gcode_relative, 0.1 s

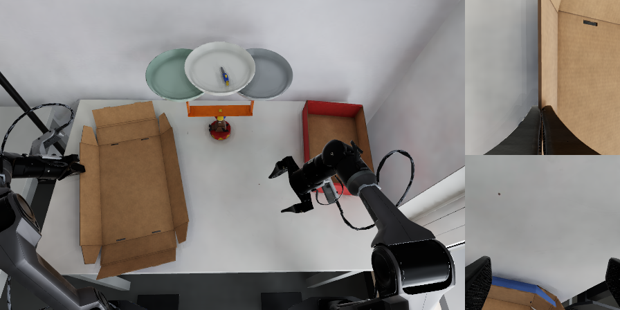R 293 -150 110, -3 50 -87, -93 -33 -15, 93. L 379 429 49, 37 -40 -84, 21 -84 50, 5. Camera -3 1 850, 48 -3 -87, 1 -100 3

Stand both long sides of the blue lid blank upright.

T1 G91 G1 X0.0 Y0.0 Z0.0 A0.0 B0.0 C0.0 S93.7
T2 G91 G1 X-2.2 Y-7.6 Z1.5 A0.6 B0.0 C1.1 S0.0
